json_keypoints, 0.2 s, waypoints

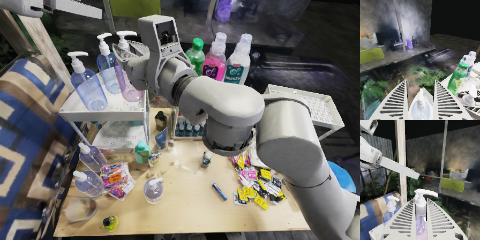R 641 311 510, 83 52 -21, 53 -85 -1, 26. L 719 397 563, 69 -56 -46, -63 -77 0, 64. Camera 248 234 753, 56 -14 -82, -11 -99 10
{"right": {"points": [541.6, 248.1, 535.4, 628.4, 330.2, 510.2, 652.8, 291.6, 509.8]}, "left": {"points": [637.0, 463.9, 618.4, 692.8, 363.9, 563.0, 746.1, 429.3, 563.1]}}

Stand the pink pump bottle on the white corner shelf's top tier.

{"right": {"points": [547.9, 268.4, 514.1, 641.5, 340.0, 489.5, 652.3, 323.2, 489.4]}, "left": {"points": [636.8, 463.6, 618.4, 692.3, 363.2, 562.9, 746.5, 429.6, 563.1]}}
